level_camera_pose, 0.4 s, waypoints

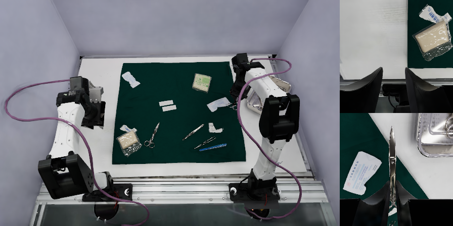R 324 878 578, 26 93 26, 82 -7 -57, 9. L -306 811 401, 0 96 28, 100 0 1, 38. Camera 963, 0 87 49, 100 0 0
R581719395526593526582493443009 L423703350500596528600500501038

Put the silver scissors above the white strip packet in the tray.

R616718404503592539600499496000 L424703350500596528600500501038
